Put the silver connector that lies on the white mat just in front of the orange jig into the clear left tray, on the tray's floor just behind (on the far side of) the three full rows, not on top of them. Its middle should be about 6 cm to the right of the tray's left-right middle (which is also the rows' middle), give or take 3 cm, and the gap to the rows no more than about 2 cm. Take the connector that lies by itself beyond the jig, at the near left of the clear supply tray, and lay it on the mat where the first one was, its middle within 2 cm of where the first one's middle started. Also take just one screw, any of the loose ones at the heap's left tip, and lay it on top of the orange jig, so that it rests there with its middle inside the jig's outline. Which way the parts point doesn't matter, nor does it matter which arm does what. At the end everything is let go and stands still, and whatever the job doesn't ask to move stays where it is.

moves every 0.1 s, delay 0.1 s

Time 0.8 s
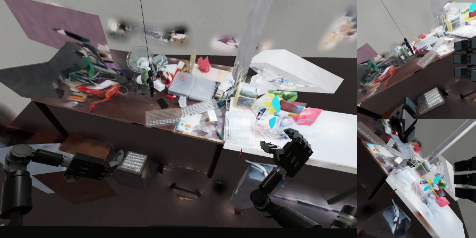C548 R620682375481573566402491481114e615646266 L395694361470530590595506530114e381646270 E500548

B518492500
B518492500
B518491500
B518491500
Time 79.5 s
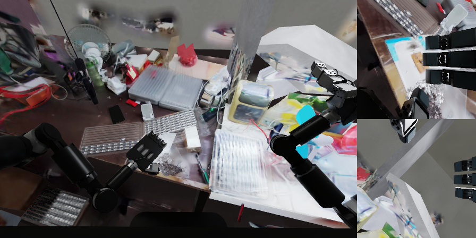C548 R623569369481513597402505480114e632639278 L475689350479597514497485599020e401607325 E500548

L504500497
L504500497501501500500
L504500497
L503501497501501500500
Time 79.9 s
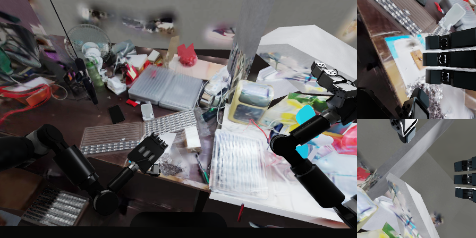C548 R623569369481513597402505480114e632639278 L477689349479597515498484599020e402608325 E500548

L502501498
L502500498
L503500499501500501500
L503500499
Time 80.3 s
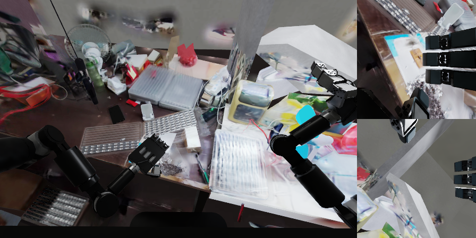C548 R623569369481513597402505480114e632639278 L477689348479596517499483598020e403608324 E500548

L502500498
L501500498501501500500
L502500499
L502500499
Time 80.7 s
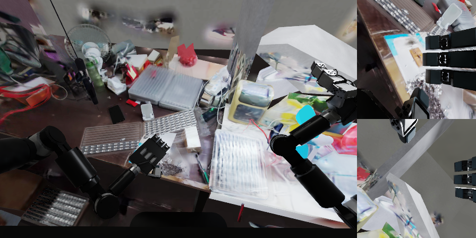C548 R623569369481513597402505480114e632639278 L478689348478596518500482598020e404609324 E500548

L502500498
L502501498
L502501499501501500500
L502500499
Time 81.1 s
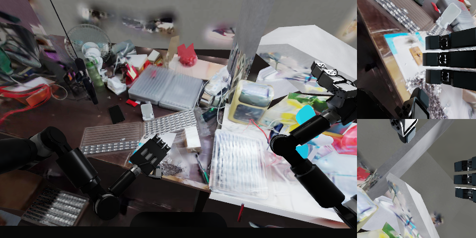C548 R623569369481513597402505480114e632639278 L479689347478596518500481598020e404609324 E500548

L502500498
hold
hold
hold
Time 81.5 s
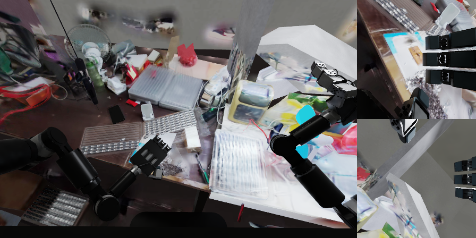C548 R623569369481513597402505480114e632639278 L479689347478596519501481598020e405610323 E500548

hold
L497503502
L493505504
L492506504
L493505504500501500500
L494504503
